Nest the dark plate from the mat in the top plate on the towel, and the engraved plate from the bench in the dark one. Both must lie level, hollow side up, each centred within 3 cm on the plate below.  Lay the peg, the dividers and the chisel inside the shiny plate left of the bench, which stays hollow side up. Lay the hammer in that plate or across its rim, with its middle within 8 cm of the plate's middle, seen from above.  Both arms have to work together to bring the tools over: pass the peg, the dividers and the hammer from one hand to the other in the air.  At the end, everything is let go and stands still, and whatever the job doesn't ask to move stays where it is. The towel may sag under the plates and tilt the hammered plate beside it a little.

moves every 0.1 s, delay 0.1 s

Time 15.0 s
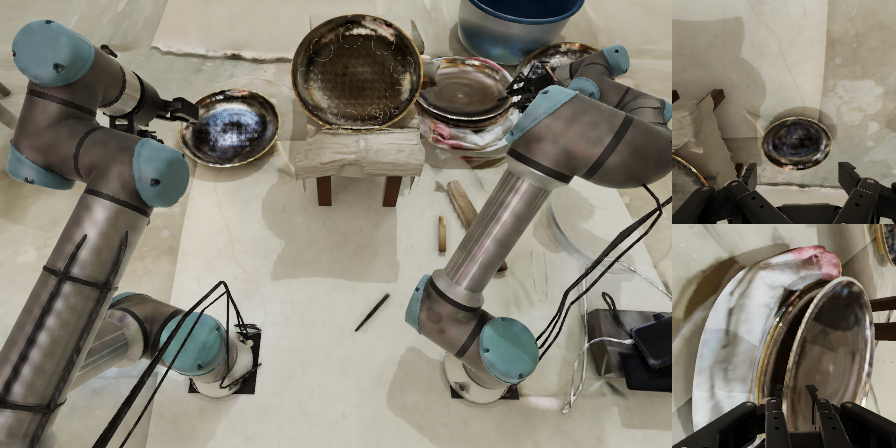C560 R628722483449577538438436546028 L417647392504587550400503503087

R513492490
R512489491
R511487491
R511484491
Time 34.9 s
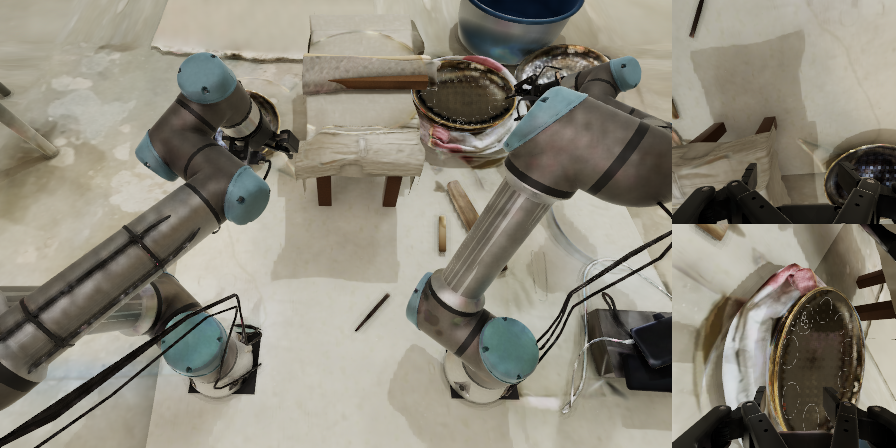C560 R627713469460578549453437562064 L468680393517594529402512518087

L592574443487509503500
L596586422486511505500
L577572433489509505500
L577581414488510507500
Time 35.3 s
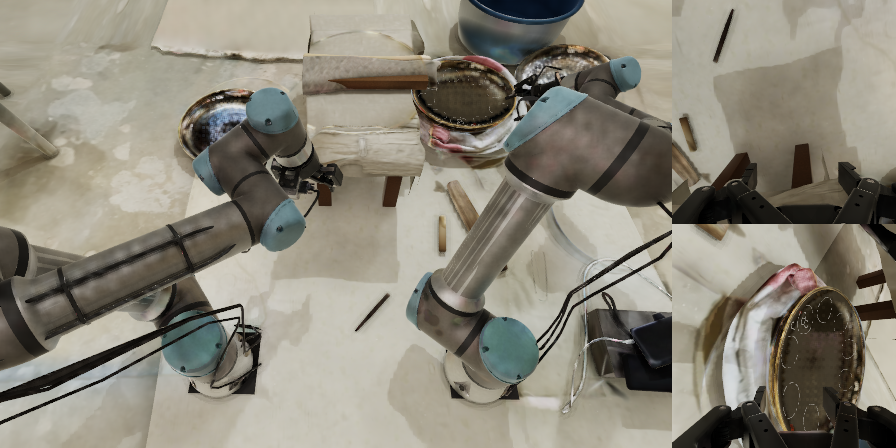C560 R627713469460578549453437562064 L491698379517597517404512525087

L553560434492507505500
L552569418491508507500
L546574406491509509500
L534560422493507507500
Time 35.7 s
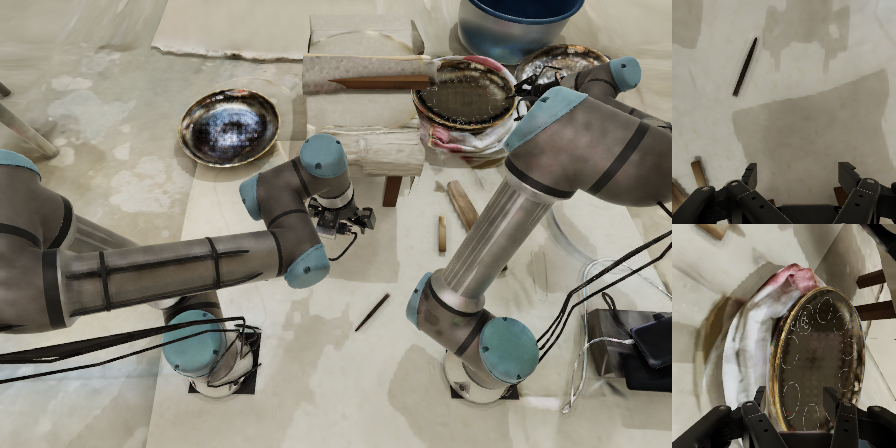C560 R627713469460578549453437562064 L505712364514599509405510530087

L527563414494508509500
L518561415495507509500
L512559416495507510500
L506553425496506509500
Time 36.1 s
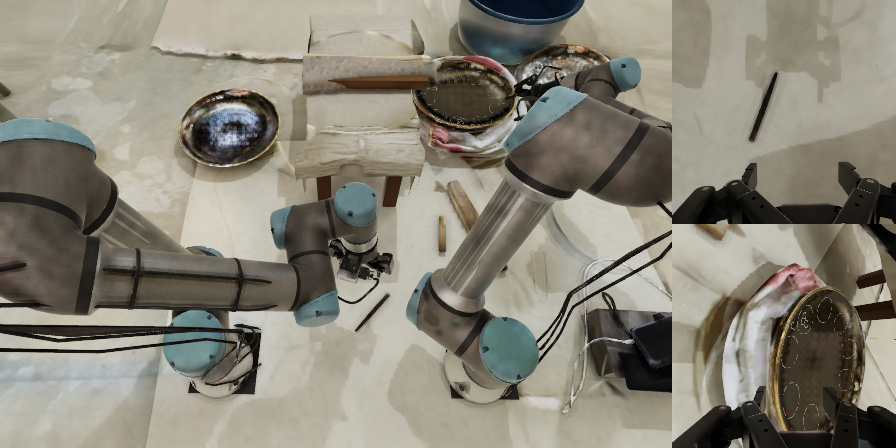C560 R627713469460578549453437562064 L513728344507600503407506535087

L501540442497505507500
L499526462499503505500
L498515478499502503500
L499508489
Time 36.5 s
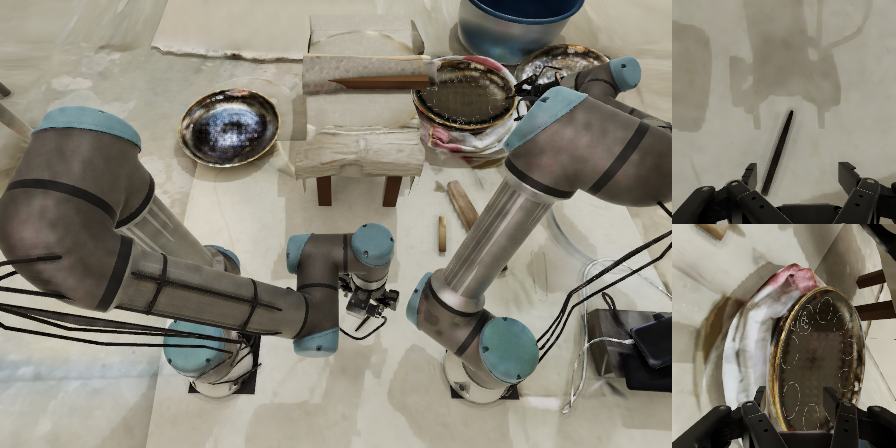C560 R627713469460578549453437562064 L515738329501600500408501539087

L499504495
L500502498
L500502499
hold
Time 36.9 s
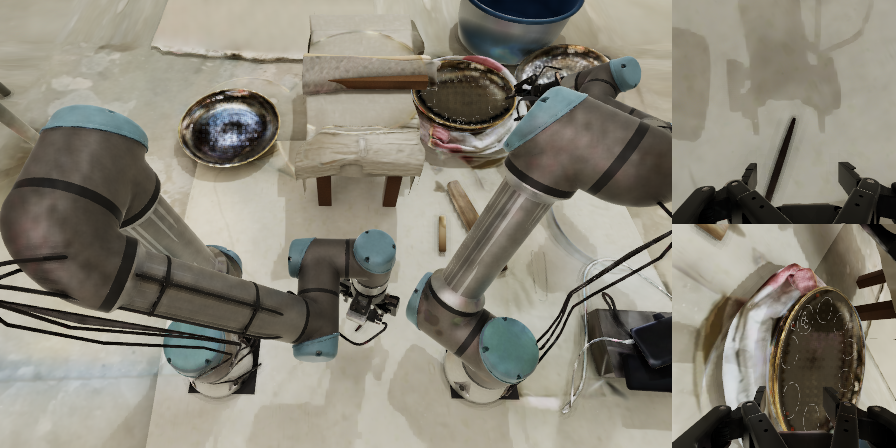C560 R627713469460578549453437562064 L515739327500600499408500540087

hold
hold
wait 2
L502501500500503500478
L504502501500506500478
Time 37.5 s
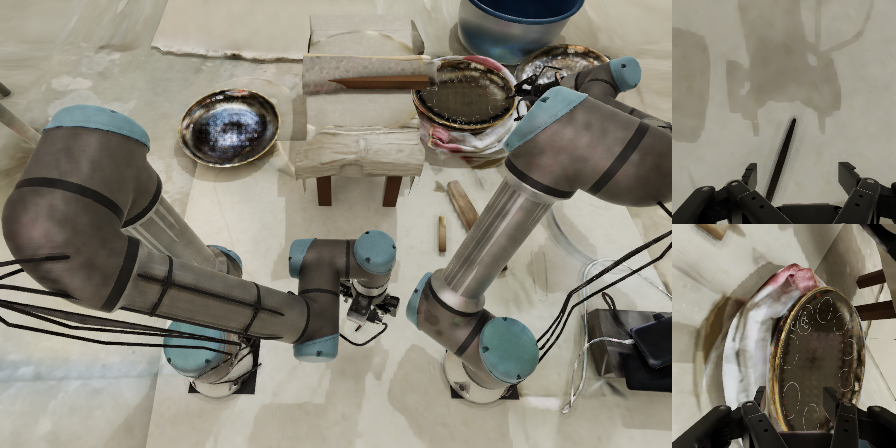C560 R627713469460578549453437562064 L515740327500600499408500540087

L508504501500512500478
L512506502500517499490
L516507502500521499494
L517508503500524499500
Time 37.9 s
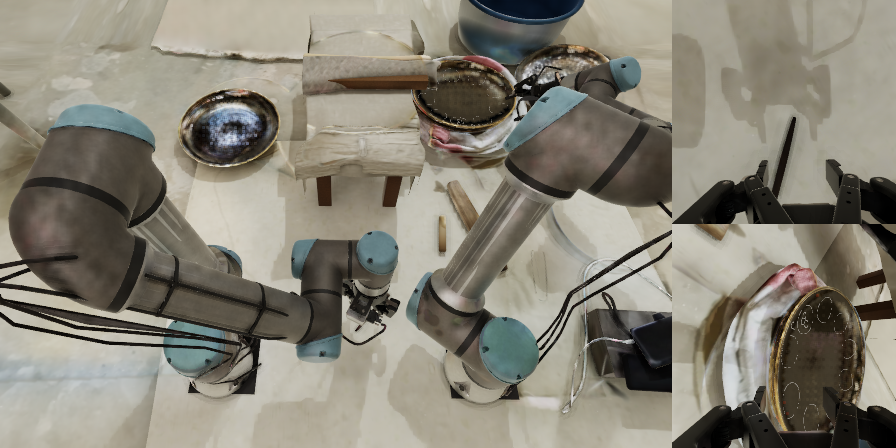C560 R627713469460578549453437562064 L516741327500600499412500548065

L517510502500522500500
L515511502500521500500
L511513502500515500500
L508514501500510500500
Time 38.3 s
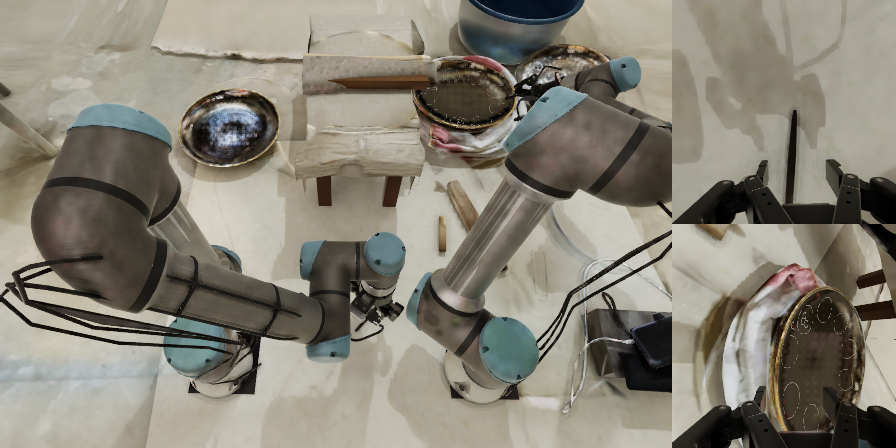C560 R627713469460578549453437562064 L520744328500600499424500565065

L505513501500505499500
L503512501
L501511501
L500511501
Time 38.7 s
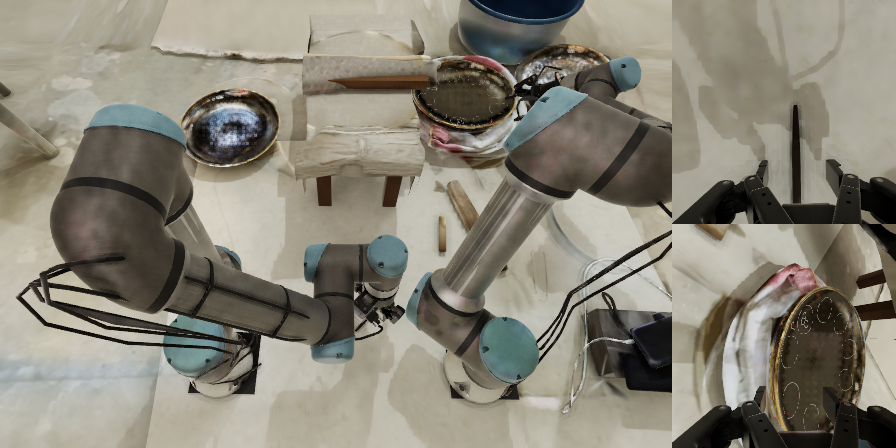C560 R627713469460578549453437562064 L521746328500600499426501568065

L500509500
L500508500
L500505500500500500460
L500503500500500500460
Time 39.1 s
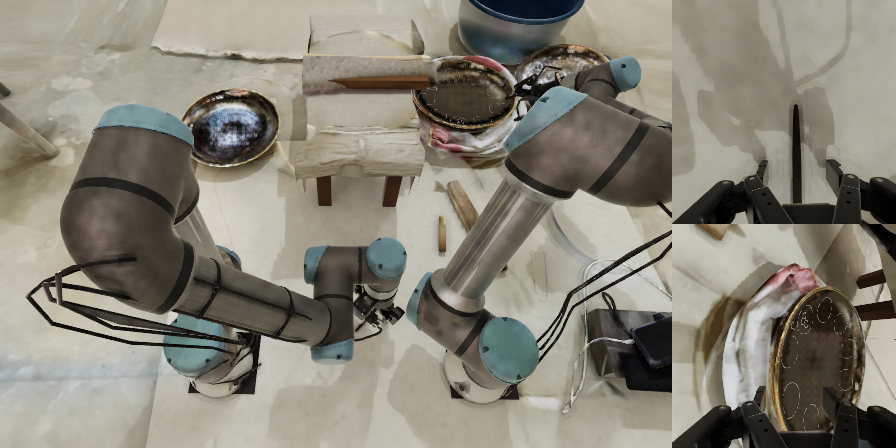C560 R627713469460578549453437562064 L521749328501600499427501568065

L500501500500500500460
hold
L500500500500500500460
L500500500501500500467
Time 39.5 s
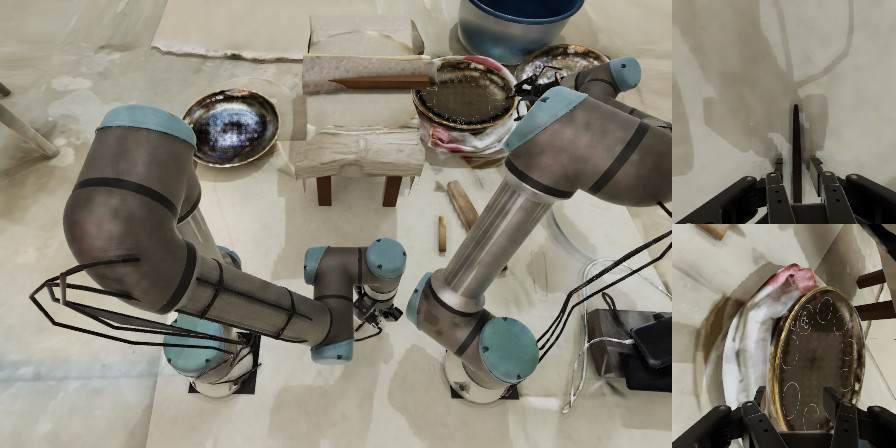C560 R627713469460578549453437562064 L521749328501600499427501568025

L500500500500500500475
L500500500500500500475
L500500500500500500490
L500500500500500500490
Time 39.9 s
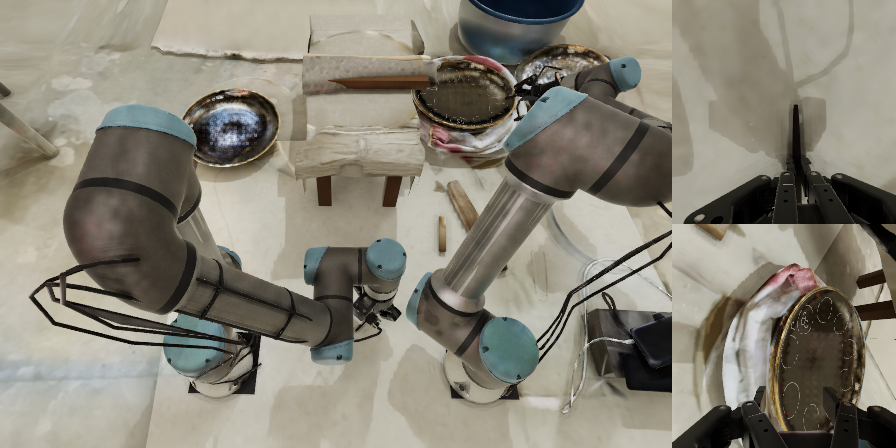C560 R627713469460578549453437562064 L521749328500600499427501568010

L500497500500500500490
L500494500
L500488500
L501483500
L501480500
L501478500
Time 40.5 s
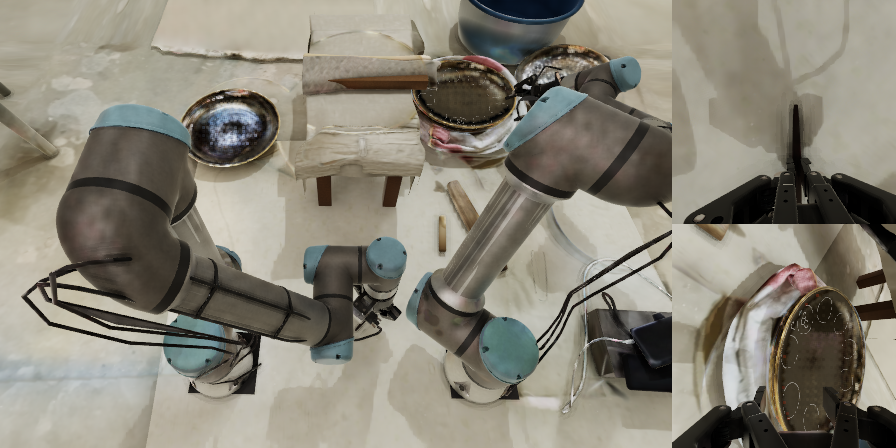C560 R627713469460578549453437562064 L521747328500600499427501568010

L501480500
L501482500
L501487500
L501491500
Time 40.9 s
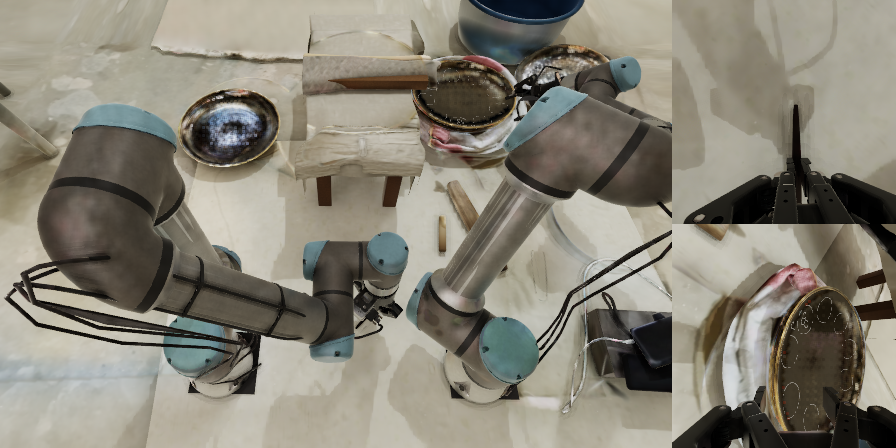C560 R627713469460578549453437562064 L521743328500600499427501568010

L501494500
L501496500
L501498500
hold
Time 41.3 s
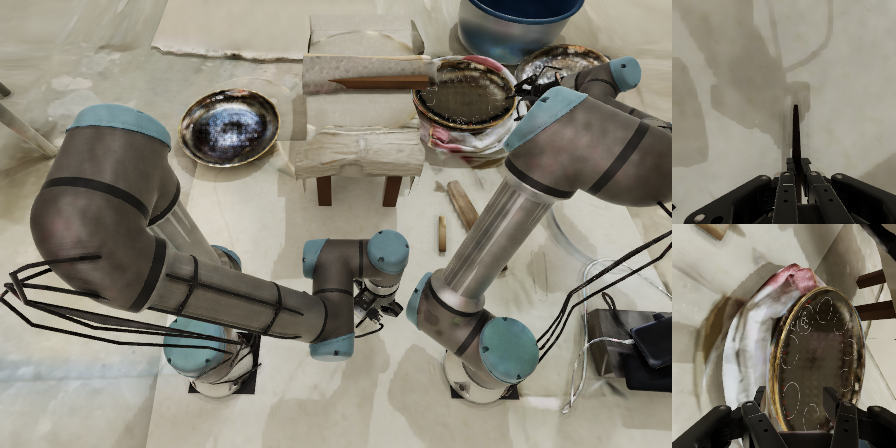C560 R627713469460578549453437562064 L521741328500600499427501568008

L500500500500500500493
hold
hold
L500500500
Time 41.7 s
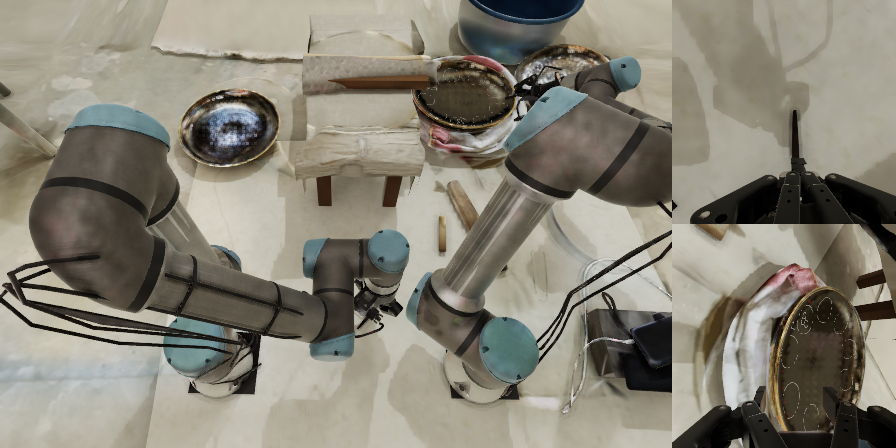C560 R627713469460578549453437562064 L521741328500600499427501568000

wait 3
L501503501500500500540
L502505503500500500540
L503508504500500500540
L504510506500500500540
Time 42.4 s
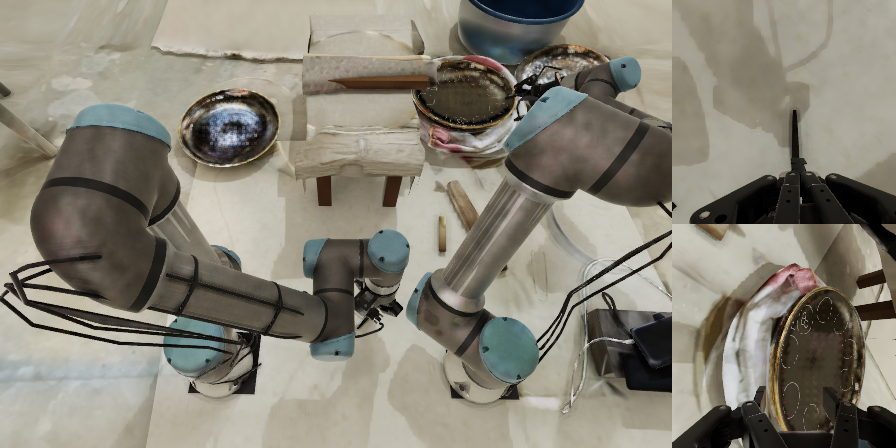C560 R627713469460578549453437562064 L521741328500600499427501568009

L503511505500500500525
L503511503500500500510
L502511502
L501513501
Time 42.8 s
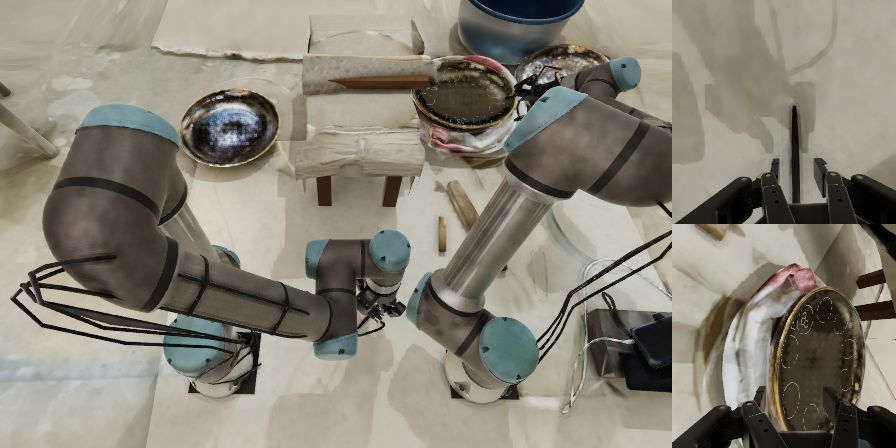C560 R627713469460578549453437562064 L523744329501600499427501568041

L499513501
L499512501
L499512500
L499511500
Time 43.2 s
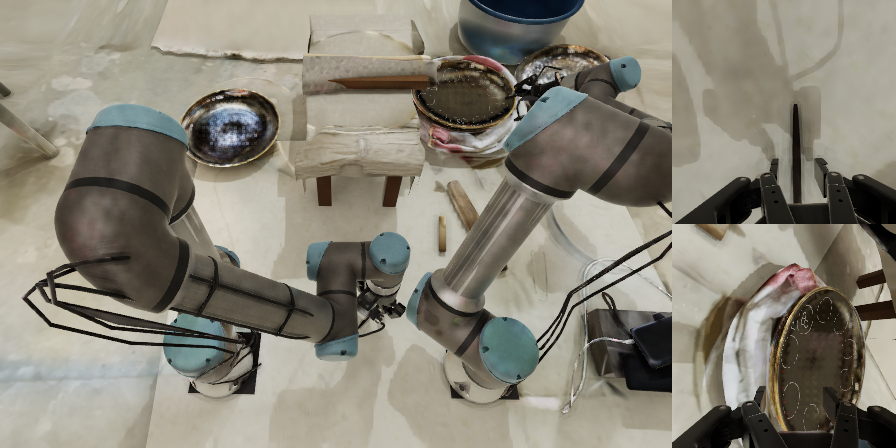C560 R627713469460578549453437562064 L523746329501600499427501568042

L499510500
L499508500
L499506500500500501460
L499504500500500501460
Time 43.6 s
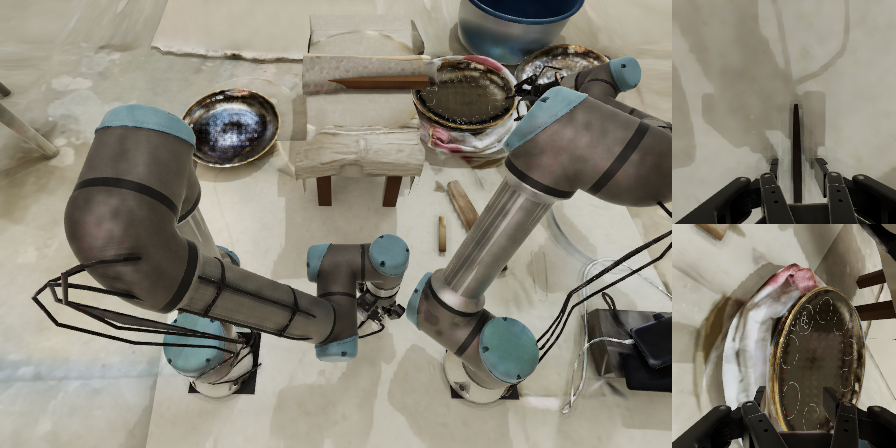C560 R627713469460578549453437562064 L523748329500600499427501568042

L499503500500500501460
hold
L500501500500500500474
L500500500500500500490
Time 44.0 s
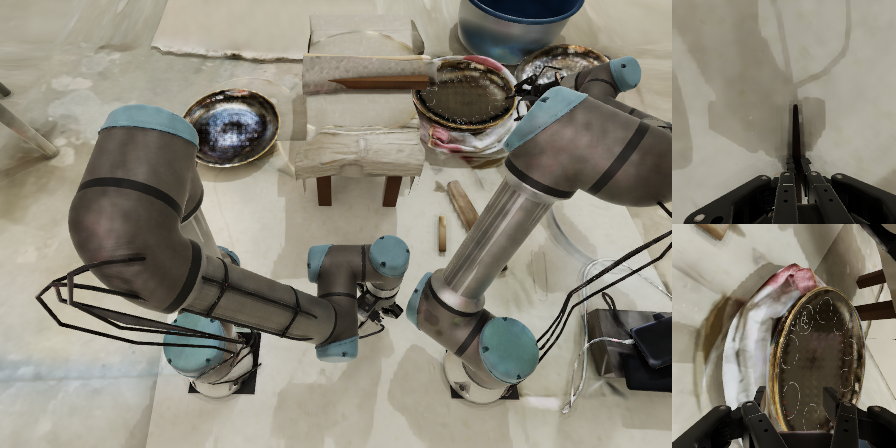C560 R627713469460578549453437562064 L522749329500600499427500568010

L500497500500500500490
L500494500500500500490
L500489500
L500484500
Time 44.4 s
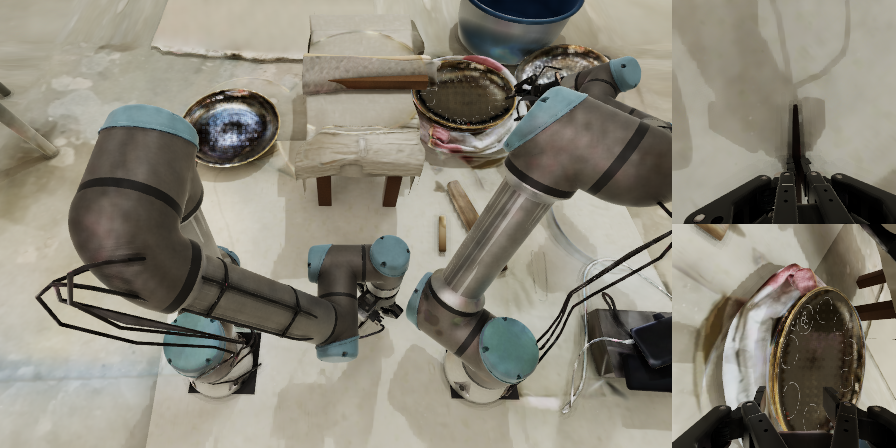C560 R627713469460578549453437562064 L522749329499600499427500568010

L500480500
L500478500
L500479500
L501481500
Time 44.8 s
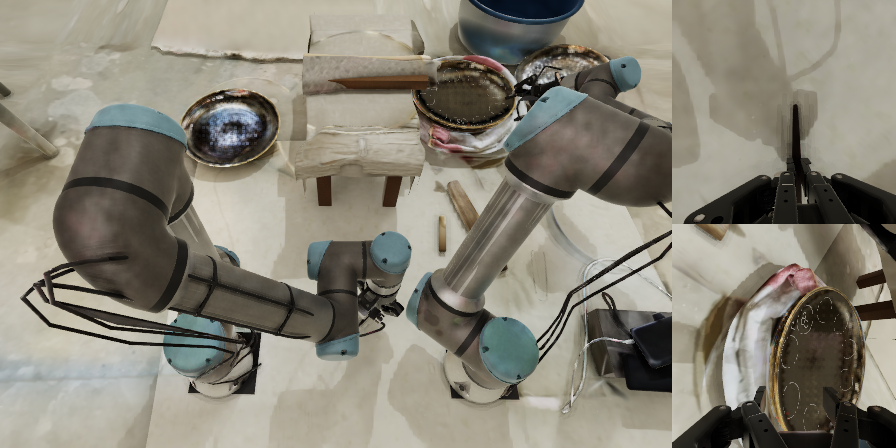C560 R627713469460578549453437562064 L522745329499600499427500568010

L501487500
L501491500
L500495500
L500497500
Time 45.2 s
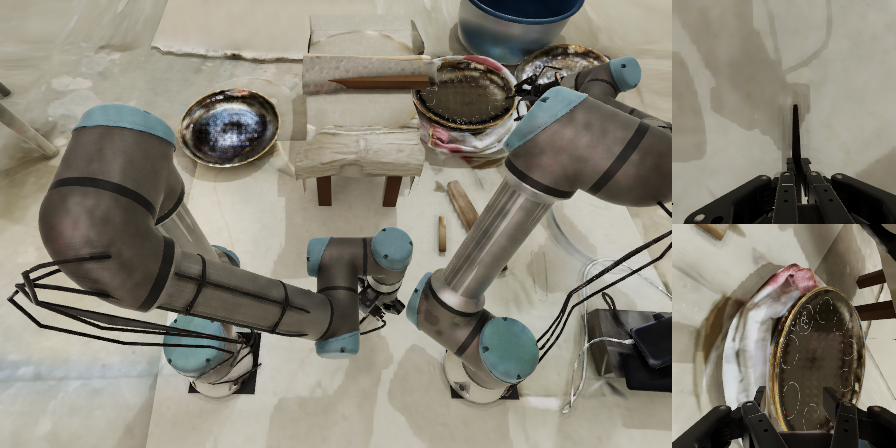C560 R627713469460578549453437562064 L522741329499600499427500568010

hold
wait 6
L498500505
L492498517
L481495535
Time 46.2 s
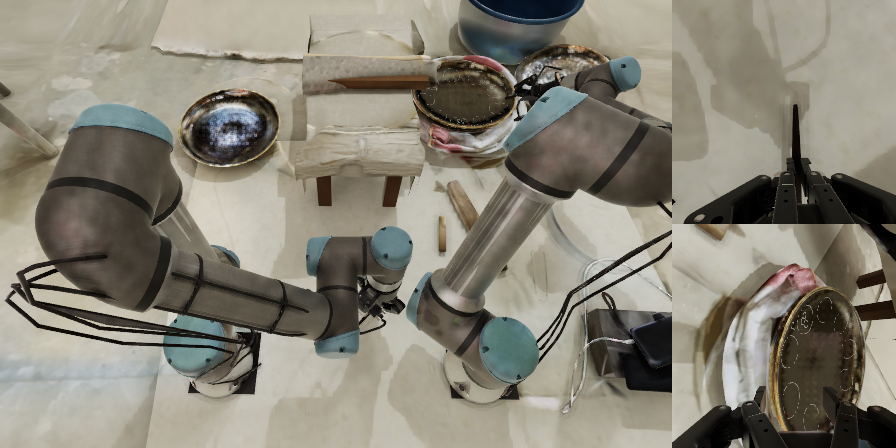C560 R627713469460578549453437562064 L522741330500600499427500568010

L466492556500501500490
L449489574
L431487587500503500490
L414486594500503500490
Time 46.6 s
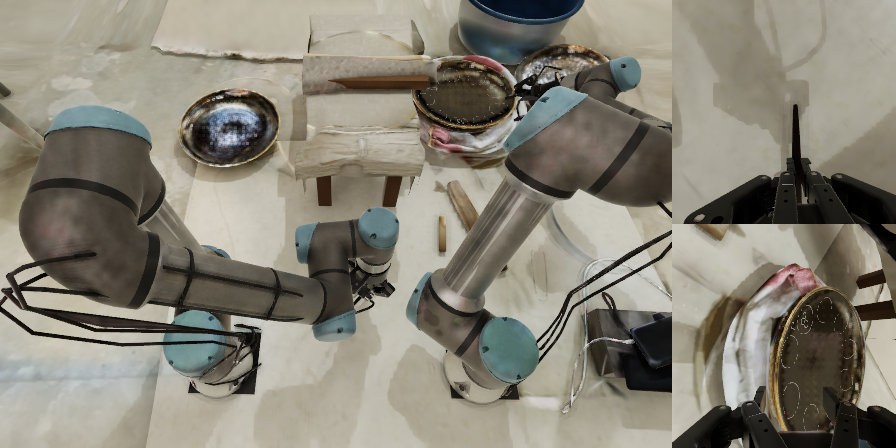C560 R627713469460578549453437562064 L515739341500600499427500568010

L429489573
L418489571
L408489566500503500490
L394488563
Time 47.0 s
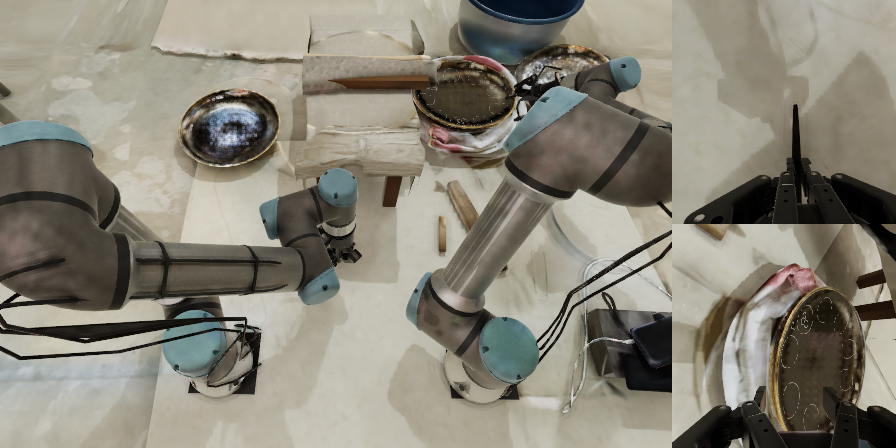C560 R627713469460578549453437562064 L494735363500600500429501570010

L386488557500503500490
L386488546500503500490
L394490534
L410492523
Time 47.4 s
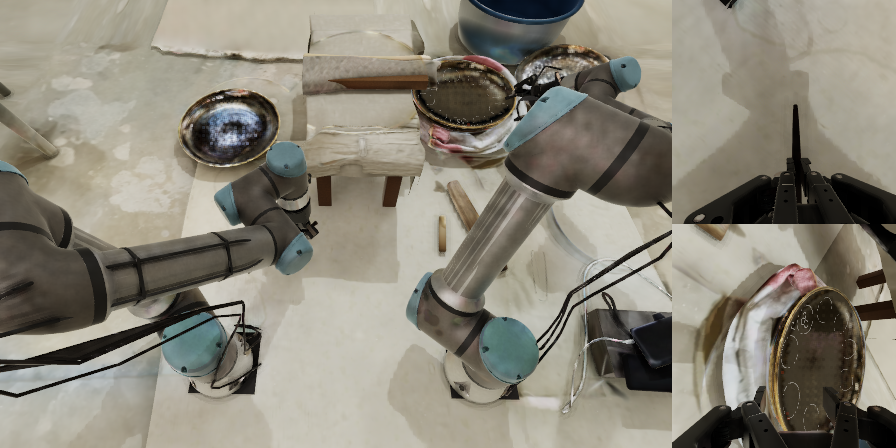C560 R627713469460578549453437562064 L470732375500600500430501572010

L432495514500502500490
L456497507
L474499503
L487500501
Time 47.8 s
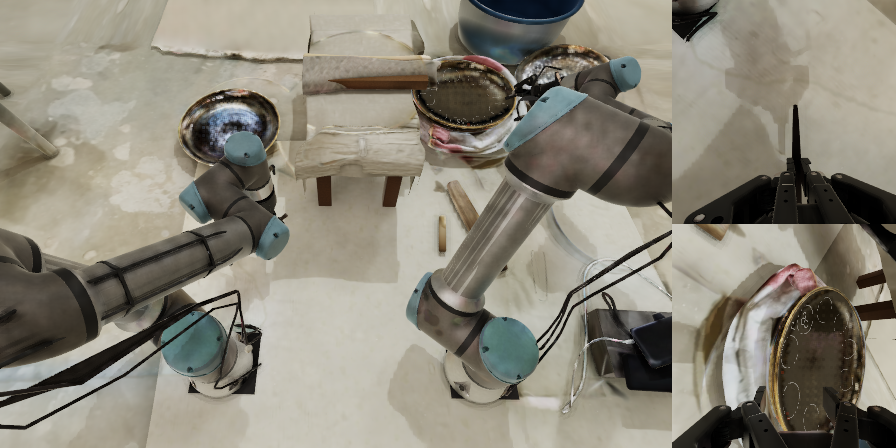C560 R627713469460578549453437562064 L452730379501600500431500573010

L493501500
L497501499
L498501499
hold
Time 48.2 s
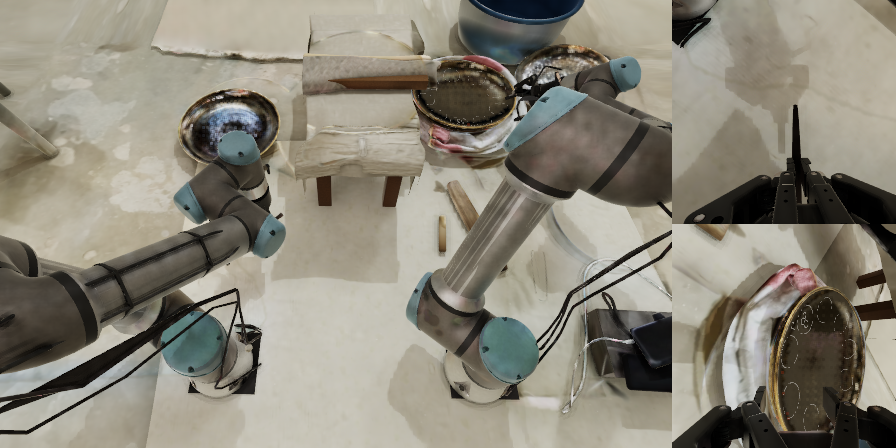C560 R627713469460578549453437562064 L450730379501600500432500573010

L500499503
L502495515500502501490
L505488534500505501490
L506482558500508500490
L504478583500511500490
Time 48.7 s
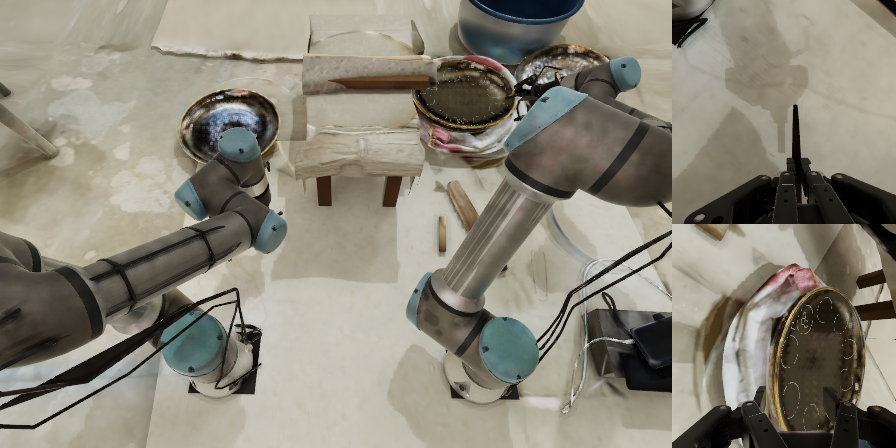C560 R627713469460578549453437562064 L450729383500600500433500575010

L499478605500513500490
L490481624500515500490
L490487600500512500490
L479493609500513500490
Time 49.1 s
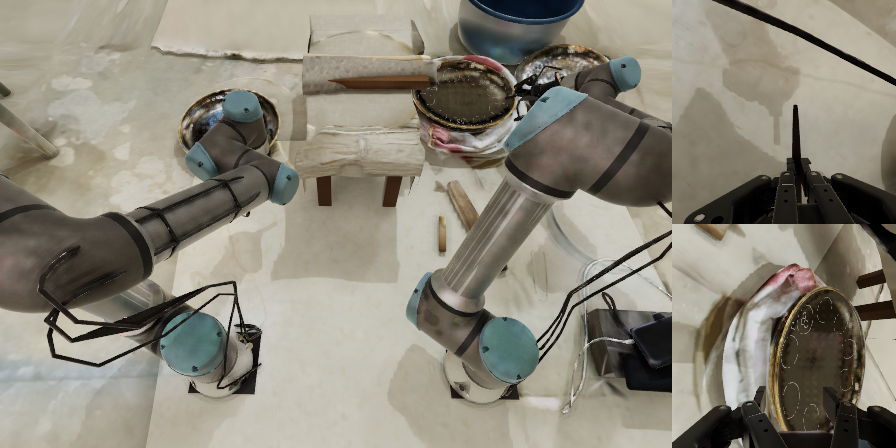C560 R627713469460578549453437562064 L449724408500600499442501581010

L468500616500514500490
L454507626500515500490
L460508601500512500490
L451515600500512500490
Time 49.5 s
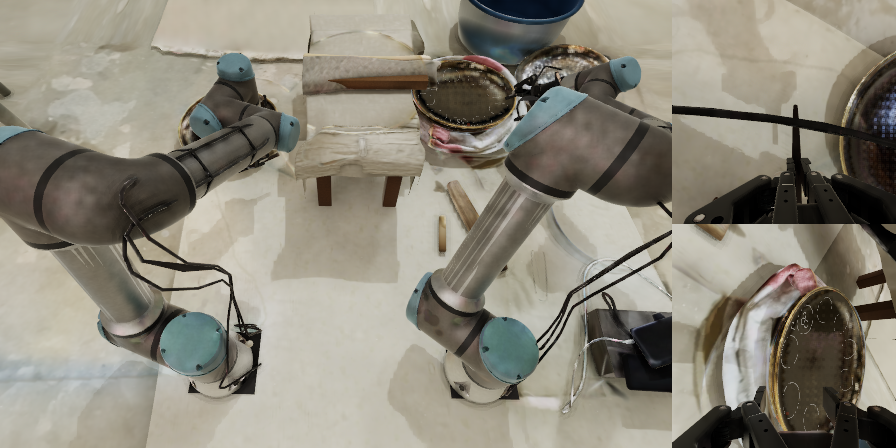C560 R627713469460578549453437562064 L441723435500600499452501588010

L445520594500512500490
L440523590500512500490
L441524579500511500490
L452520560500508500490
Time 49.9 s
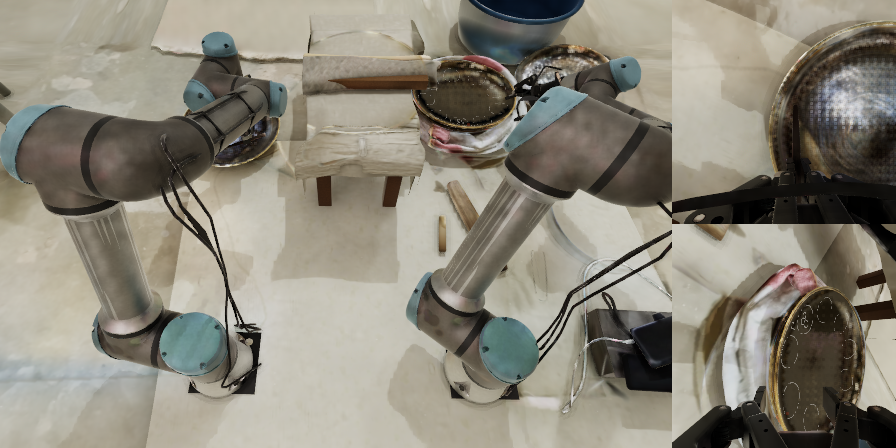C560 R627713469460578549453437562064 L429727454500600499459501591010

L467514539500505500490
L481509523500503500490
L490505512
L496503507
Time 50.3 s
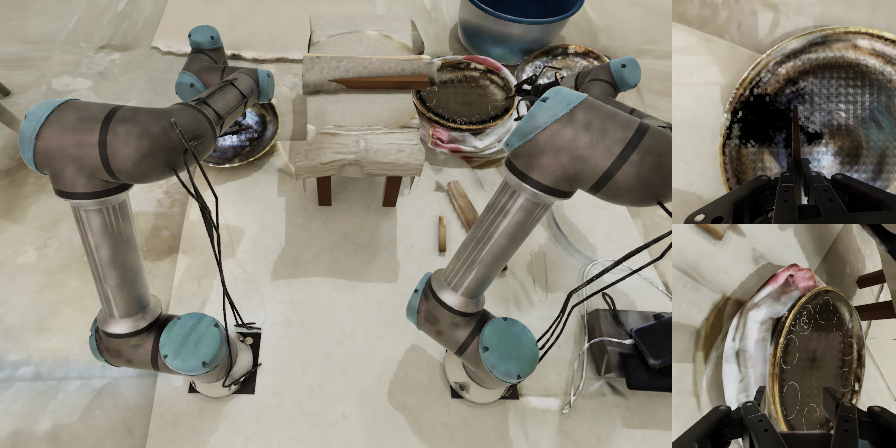C560 R627713469460578549453437562064 L419731465500600499464501593010

L499501504
L500501502
hold
hold
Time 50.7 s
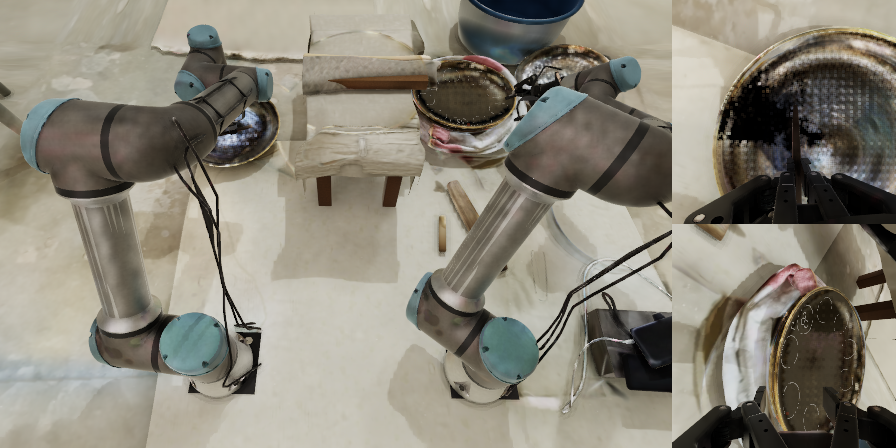C560 R627713469460578549453437562064 L418732466500600499465501594010

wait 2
L500503500
L500507501
L499512501
L499517501
L498520500
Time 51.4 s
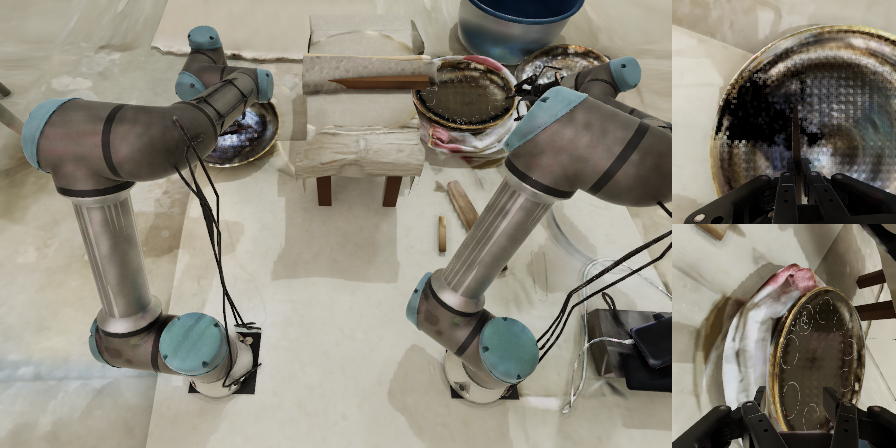C560 R627713469460578549453437562064 L418733466500600499465501594010

L498521500
L498521500
L498520500
L498517500
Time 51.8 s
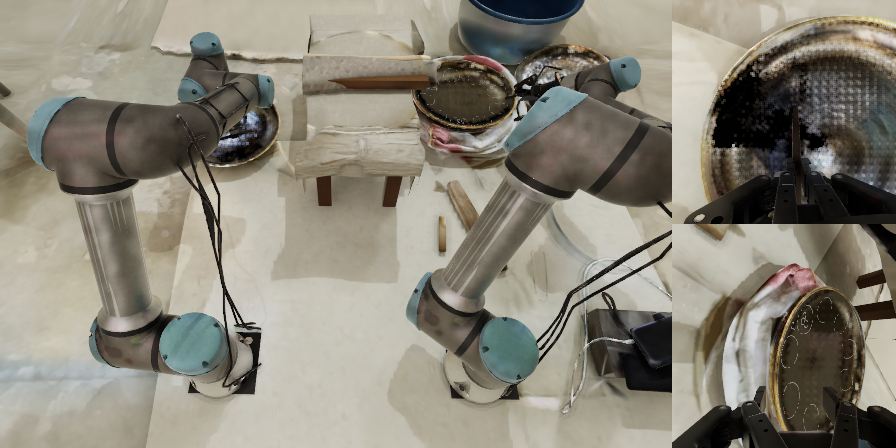C560 R627713469460578549453437562064 L418738466500600499465501594010

L499515499
L499511499500500500518
L499507499500500500518
L499504499500500500518
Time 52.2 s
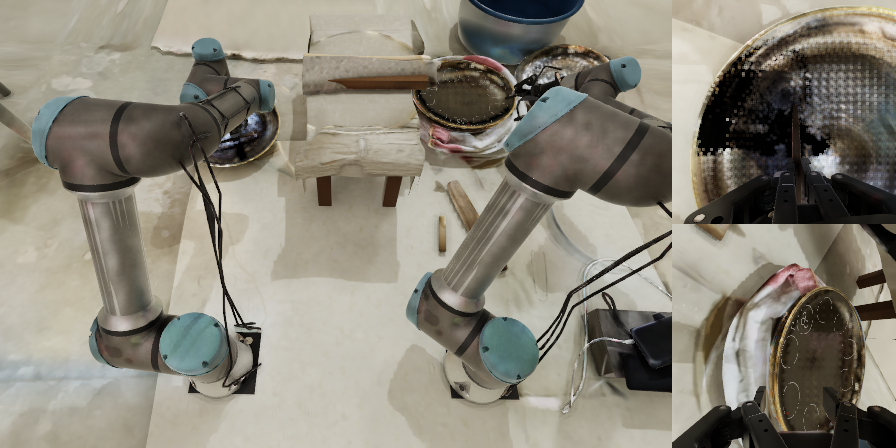C560 R627713469460578549453437562064 L418741467500600499465501594010

L499503499500500500518
L499499499500500500507
L499495498
L499489498
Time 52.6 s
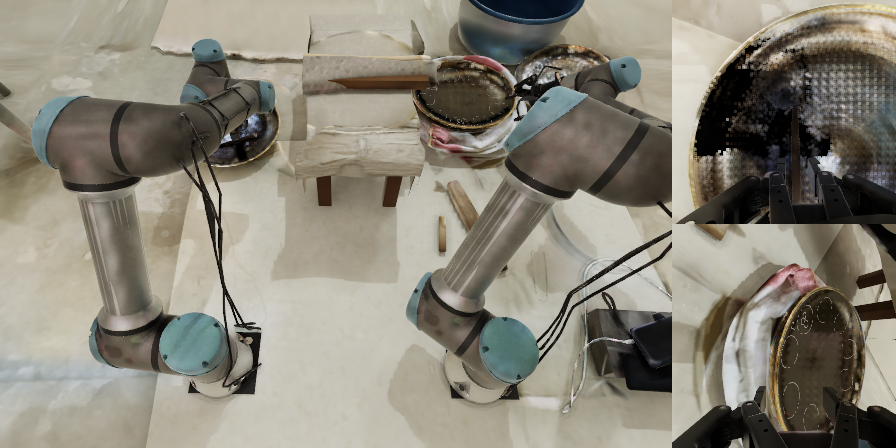C560 R627713469460578549453437562064 L418741466500600499465501594028

L500484499
L500479499500500500531
L500477500500500500531
L500476500500500500531
L500475500500500500531
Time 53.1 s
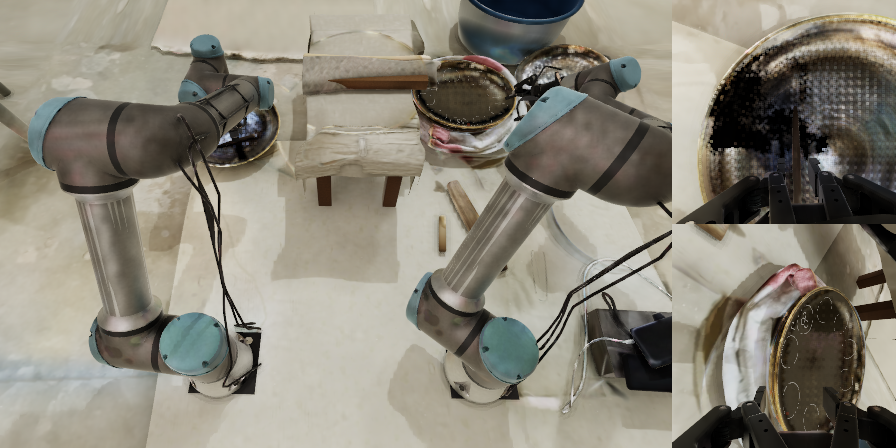C560 R627713469460578549453437562064 L418738466500600499465501594036

L500477500500500500515
L500479500
L500484500
L500489500
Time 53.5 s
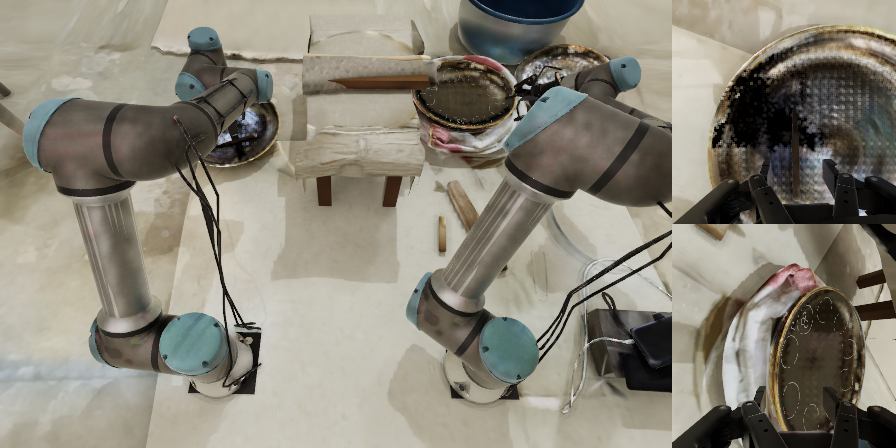C560 R627713469460578549453437562064 L418733466500600499465501594059

L500493501
L500495501
L500497501
L500498500
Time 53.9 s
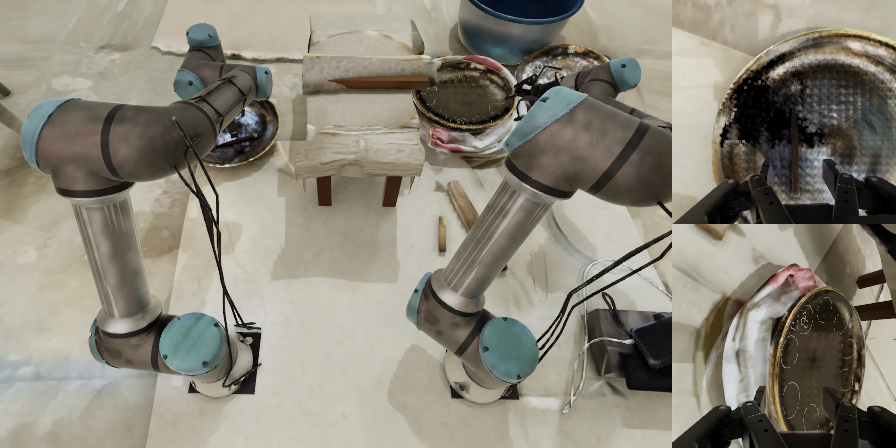C560 R627713469460578549453437562064 L418731466500600499465501594059

hold
hold
hold
hold
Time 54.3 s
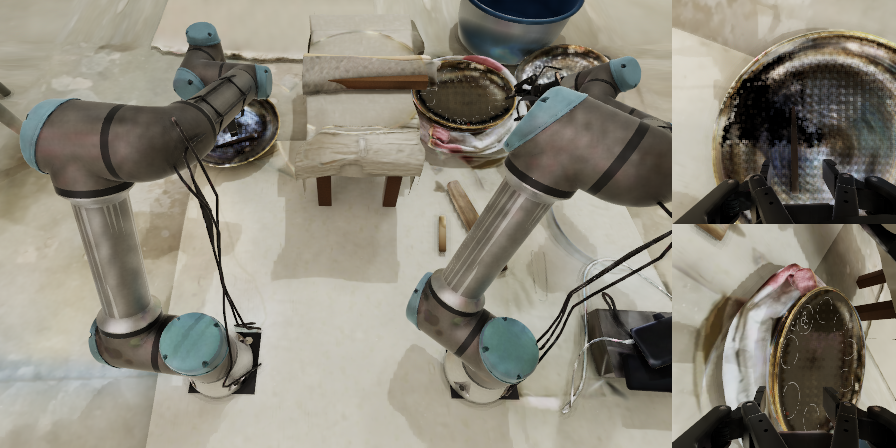C560 R627713469460578549453437562064 L418730466500600499465501594059

hold
R495499493498499498500
R484497472494498493500
R470495444489497486500
R459493417485495480500
R455494404483495477500
R461495412485495480500
